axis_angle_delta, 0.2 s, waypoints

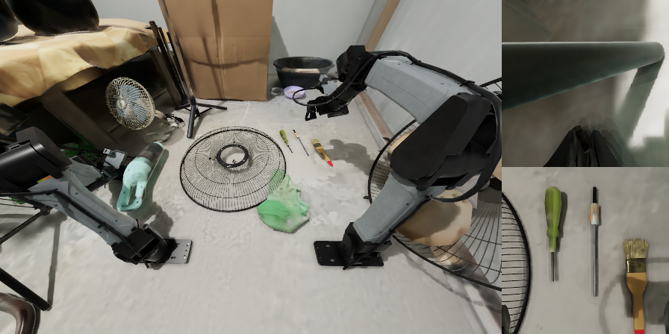R 456 -269 224, 50 11 -86, 22 -98 0, 98. L 357 647 16, 79 31 -52, 3 -88 -48, 11. Camera -69 -3 548, 62 2 -78, 1 -100 -1

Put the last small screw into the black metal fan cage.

right position: 0.0 0.0 0.0; gripper: 9.8
left position: 0.4 0.9 -0.3; rotation: 0.66 0.54 0.53 2.8; gripper: 1.1
